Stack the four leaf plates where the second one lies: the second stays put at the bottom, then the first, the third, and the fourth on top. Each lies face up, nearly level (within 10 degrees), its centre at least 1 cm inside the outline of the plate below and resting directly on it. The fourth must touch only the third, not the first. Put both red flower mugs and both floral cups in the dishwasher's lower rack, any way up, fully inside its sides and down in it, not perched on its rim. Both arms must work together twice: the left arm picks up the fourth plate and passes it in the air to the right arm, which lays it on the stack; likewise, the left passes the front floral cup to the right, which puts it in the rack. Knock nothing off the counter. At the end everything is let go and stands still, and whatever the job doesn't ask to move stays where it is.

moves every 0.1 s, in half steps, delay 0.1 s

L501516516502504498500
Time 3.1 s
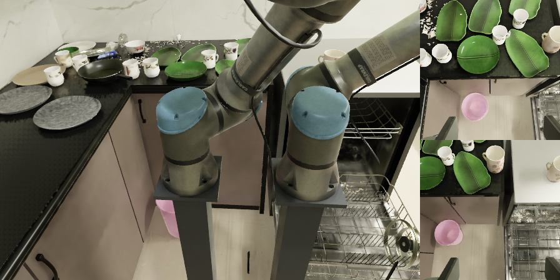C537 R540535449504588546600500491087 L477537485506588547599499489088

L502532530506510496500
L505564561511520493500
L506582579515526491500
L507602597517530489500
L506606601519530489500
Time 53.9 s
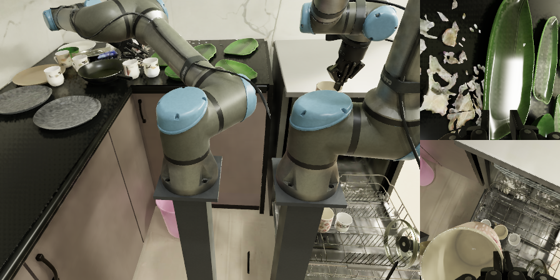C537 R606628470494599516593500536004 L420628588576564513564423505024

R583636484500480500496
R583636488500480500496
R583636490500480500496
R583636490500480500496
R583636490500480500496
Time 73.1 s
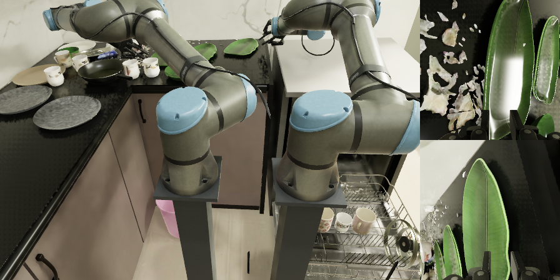C537 R560627614428559536553581474024 L420628588576564513564423505024

R498508500
R498504500
hold
hold
hold
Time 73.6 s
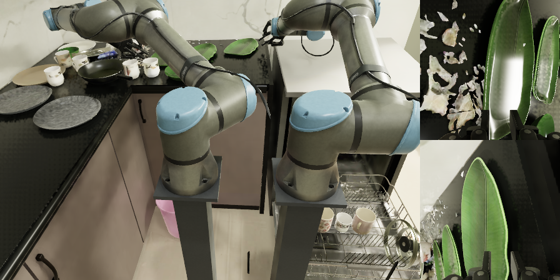C537 R559628614428559535553581474024 L420628588576564513564423505024

hold
R492512501
R484526503
R480534502
R482536501
R480522504
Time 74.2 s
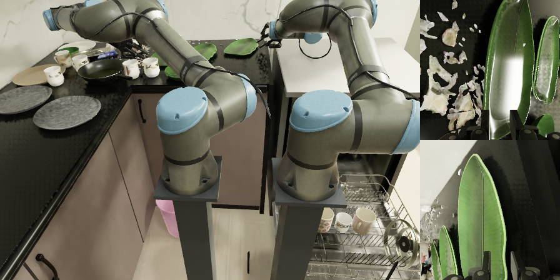C537 R556632614428559536553581474024 L420628588576564513564423505024

R477514508
R477506510
R479506510
R483506507
R487506507
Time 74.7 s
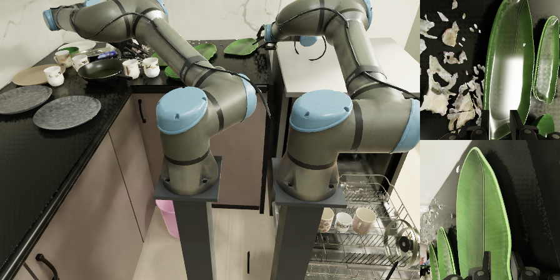C537 R551634616428559535553581474024 L420628588576564513564423505024

R494504504
R498504502
R500504498500500500488
R500504498500500500488
R500502500500500500482
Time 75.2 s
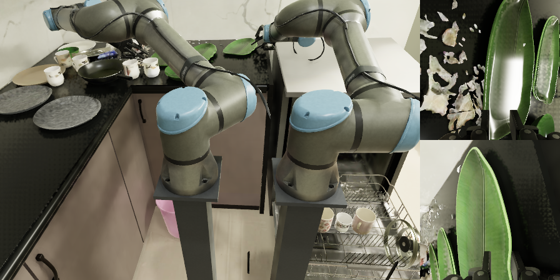C537 R551635617428559536553581474013 L420628588576564513564423505024

R500500500500500500492
R500500500500500500488
R500502500500500500493
R500500500500500500494
hold
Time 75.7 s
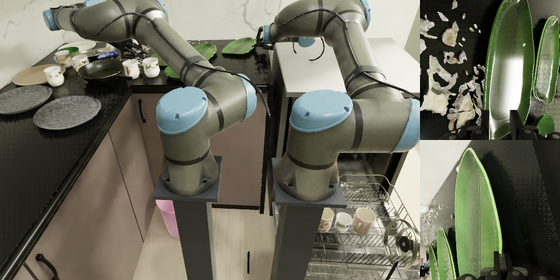C537 R551635617428559536553581474004 L420628588576564513564423505024

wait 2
R500476500502500506497
R500450500505500510497
R494412498509500517497
R488388497511500517497
R442408478507494513497
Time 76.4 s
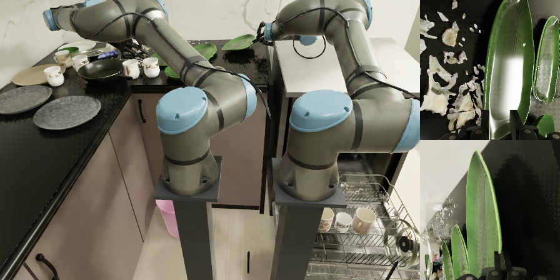C537 R549623616423551537546586477002 L420628588576564513564423505024

R401440458504490504497
R360472441500486498498
R354482441498486496498
R366488446498486494498
R383488453500488494498
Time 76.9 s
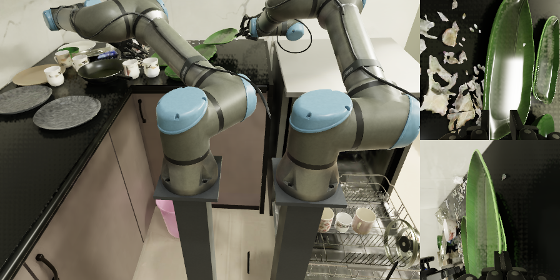C537 R522617605420552530548586481002 L420628588576564513564423505024

R416490466500492496498
R440492475
R473492490
R488492497
R500490502
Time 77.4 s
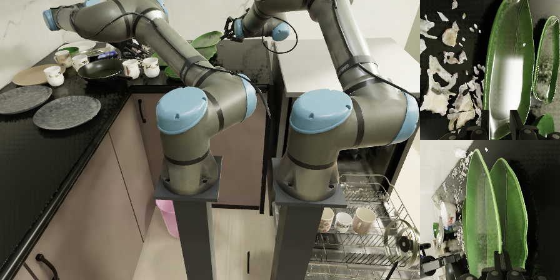C537 R509616599420553526550585483002 L420628588576564513564423505024

R502490502
R502492502
R500492502
R500496500
hold
hold
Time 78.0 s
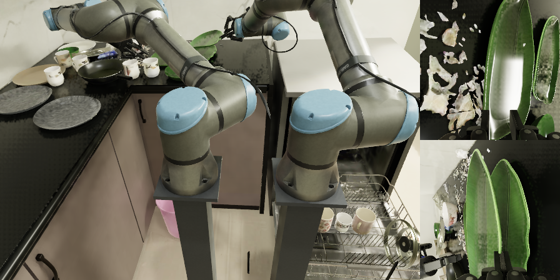C537 R509615600419553527550585483002 L420628588576564513564423505024

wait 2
R484518505
R465534511
R447554516500502502498
R443564516498504504498
R461560509
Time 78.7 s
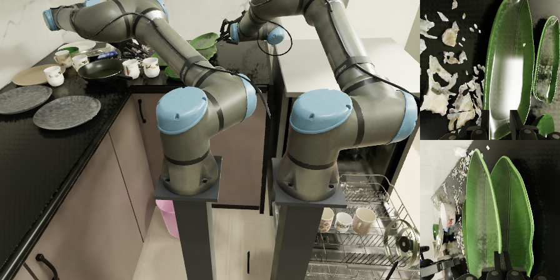C537 R502622602419552528549586483002 L420628588576564513564423505024

R479552506
R494544502
R496542502
R498528498
R500516500
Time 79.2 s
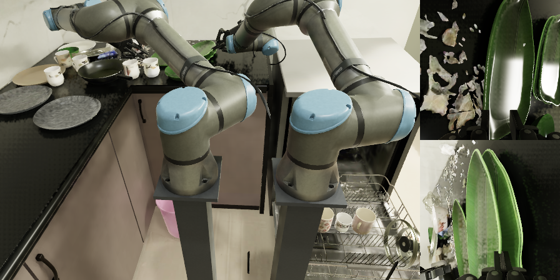C537 R499631603419551528548586482002 L420628588576564513564423505024

R500508500
R500506500
R498508498
R498508498
R500506500
R500504500
hold
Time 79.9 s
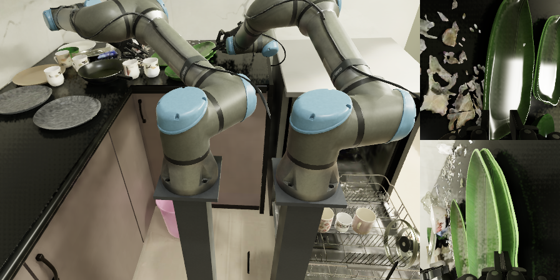C537 R499631603419552528548586482002 L420628588576564513564423505024

hold
hold
R500500500500500500522
R500500500500500500522
R521498492500500500522
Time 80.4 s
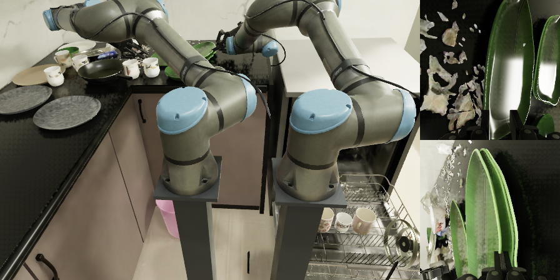C537 R499631603419551528548586482014 L420628588576564513564423505024

R541496485500500500510
R560470480
R559434482
R547426485
R537440489
